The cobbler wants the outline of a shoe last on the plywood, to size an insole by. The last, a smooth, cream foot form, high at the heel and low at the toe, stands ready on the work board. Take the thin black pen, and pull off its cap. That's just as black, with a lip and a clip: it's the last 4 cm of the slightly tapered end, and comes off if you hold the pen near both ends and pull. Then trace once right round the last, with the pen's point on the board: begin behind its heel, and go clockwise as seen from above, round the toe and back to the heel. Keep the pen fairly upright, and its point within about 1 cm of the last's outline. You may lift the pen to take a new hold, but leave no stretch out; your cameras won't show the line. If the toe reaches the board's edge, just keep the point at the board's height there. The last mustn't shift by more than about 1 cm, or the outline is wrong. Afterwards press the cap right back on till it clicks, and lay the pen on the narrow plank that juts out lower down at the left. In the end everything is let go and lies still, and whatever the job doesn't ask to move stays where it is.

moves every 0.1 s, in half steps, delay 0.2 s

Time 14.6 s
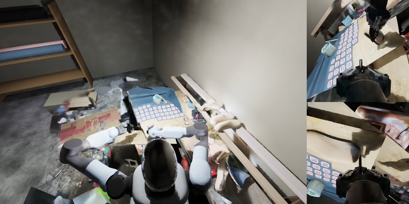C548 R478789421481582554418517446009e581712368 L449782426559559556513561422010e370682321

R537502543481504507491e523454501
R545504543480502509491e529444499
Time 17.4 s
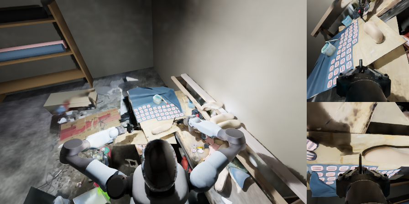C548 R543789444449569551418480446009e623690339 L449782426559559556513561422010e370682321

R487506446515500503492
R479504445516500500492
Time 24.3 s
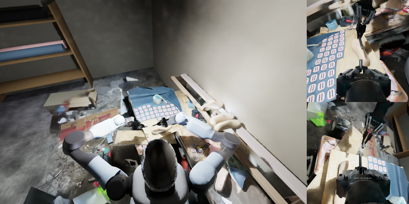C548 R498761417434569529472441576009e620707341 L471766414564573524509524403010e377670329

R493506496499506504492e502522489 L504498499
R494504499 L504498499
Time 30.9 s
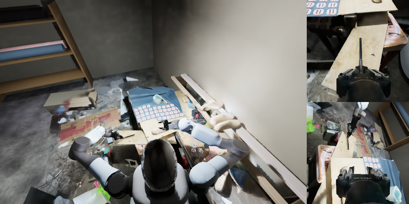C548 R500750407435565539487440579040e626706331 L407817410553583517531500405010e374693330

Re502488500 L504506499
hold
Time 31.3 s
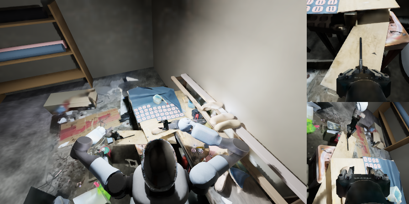C548 R499749407435565539487440579040e626705332 L407819410553583518531500405010e375694331

hold
hold
hold
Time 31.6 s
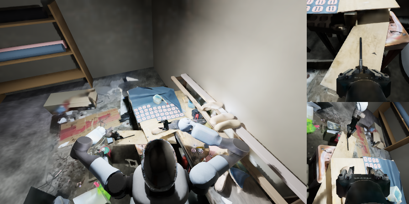C548 R500750407435565539487440579040e627705332 L407819410553583518531500405010e375694331

hold
hold
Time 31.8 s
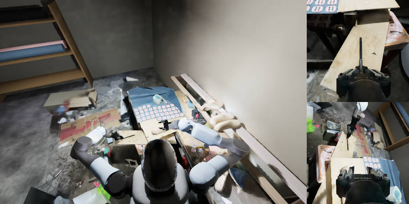C548 R500750407435565539487440579040e627705332 L407819410553583518531500405010e375695331

L500500500501500498529
L500500500501500498529
L498498500500500500523
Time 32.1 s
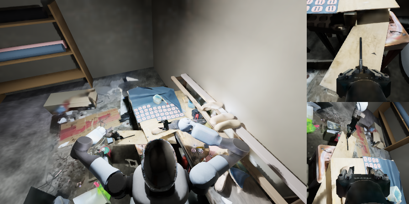C548 R500750407435565539487440579040e627705332 L408819410553583518531500405012e375695331

L498498500500500500507
hold
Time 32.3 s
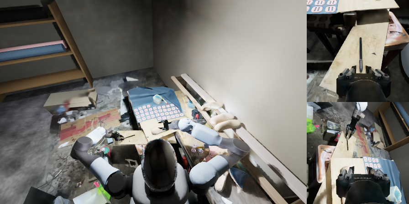C548 R500750407435565539487440579040e627705332 L408820410554582518531500405034e375695331

hold
hold
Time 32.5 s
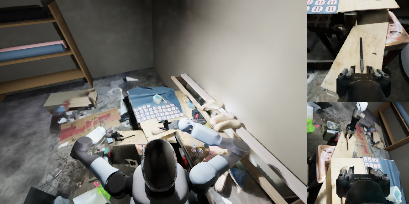C548 R500750407435565539487440579040e627705332 L408819410554583518531500405038e375695331

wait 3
L496490501
L496480501
L490454500
L489434496
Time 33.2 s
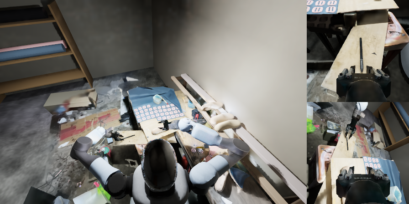C548 R500750407435565539487440579040e627705332 L407818410554582518531500405038e375694331

L481410498
L481398496
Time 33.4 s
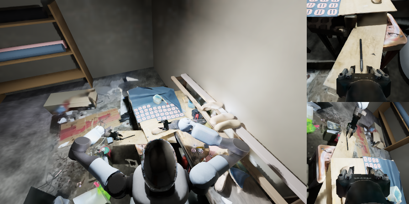C548 R500750407435565539487440579040e627705332 L405813410553583518531500405038e373691328

L481406496
L485420495
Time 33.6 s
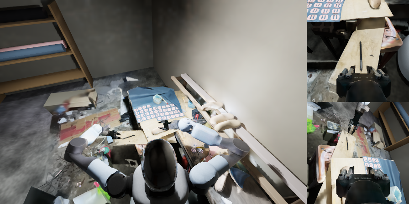C548 R500750407435565539487440579040e627705332 L403804409553583517531500405038e371687324

L492448494
L497466497
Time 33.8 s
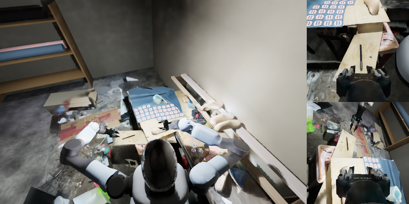C548 R500750407435565539487440579040e627705332 L400795408554583518531500405038e369683320

L501486496
L502494500
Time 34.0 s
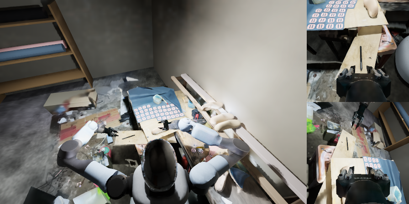C548 R500750407435565539487440579040e627705332 L399791408554582518531500405038e368682317

hold
hold
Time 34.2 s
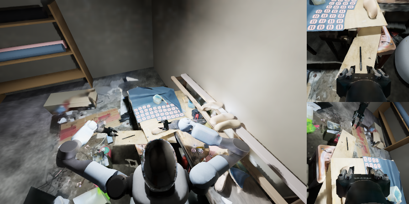C548 R500750407435565539487440579040e627705332 L399789408554582518531501405038e368681316

hold
hold
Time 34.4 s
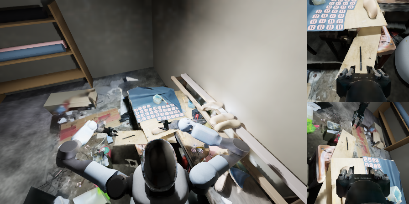C548 R500750407435565539487440579040e627705332 L399789408554582518531501405038e368681316

hold
hold
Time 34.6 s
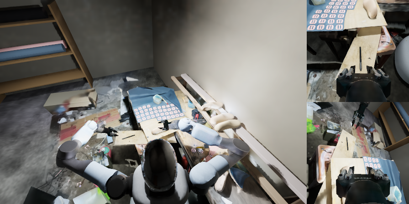C548 R500750407435565539487440579040e627705332 L399789408554582518531500405038e368681316

hold
hold
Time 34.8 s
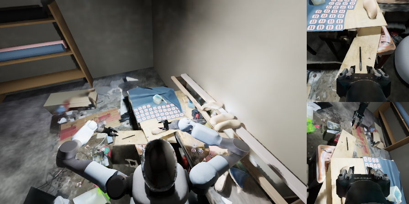C548 R500750407435565539487440579040e627705332 L399789407554582518531500405038e368681316

hold
hold
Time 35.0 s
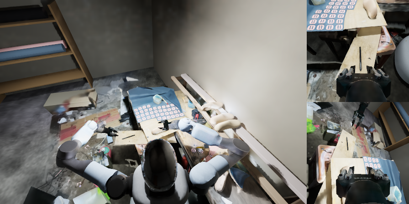C548 R500750407435565539487440579040e627705332 L399789407554582518531500405038e368681316

hold
hold
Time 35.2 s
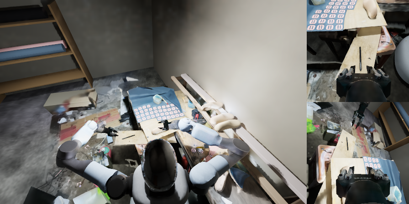C548 R500750407435565539487440579040e627705332 L399789407554582518531500405038e368681316

hold
hold
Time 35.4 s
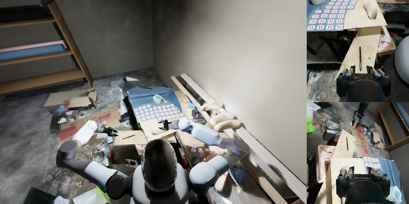C548 R500750407435565539487440579040e627705332 L399789407554582518531500405038e368681316

done
